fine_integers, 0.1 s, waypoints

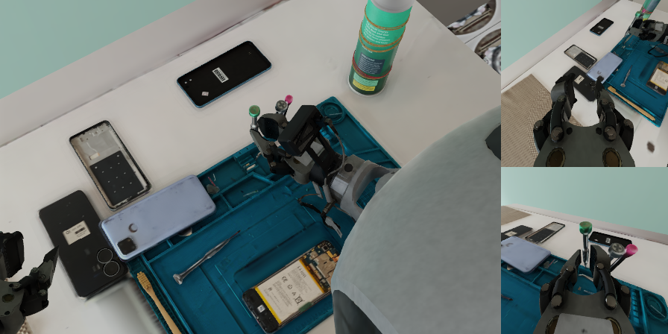R 429 -61 76, 94 33 -4, 33 -94 8, 15. L 399 302 159, 57 -70 -42, -77 -63 1, 34. Camera 29 236 858, 39 -28 -88, -58 -82 0
42878,-6114,7639,-20982,-4450,-20434,1525,39873,30194,15854,20944,-9844,13322,3364

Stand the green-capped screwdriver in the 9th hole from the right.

42785,-6083,7885,-20934,-4358,-20412,1676,39870,30220,15856,20764,-9908,13348,3406
